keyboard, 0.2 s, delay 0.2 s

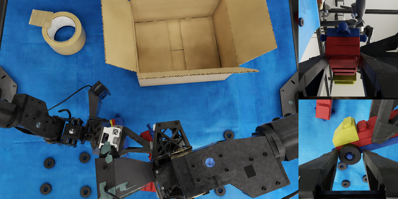R 44 498 -25, -5 100 -1, -11 1 99, 27. L 8 527 10, 98 3 -17, 3 -100 1, 31. Camera 681, 2 98 21, 100 -2 0

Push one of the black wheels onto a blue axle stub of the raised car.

R> a2 r8 s1 j1 x10 L> a1 x11
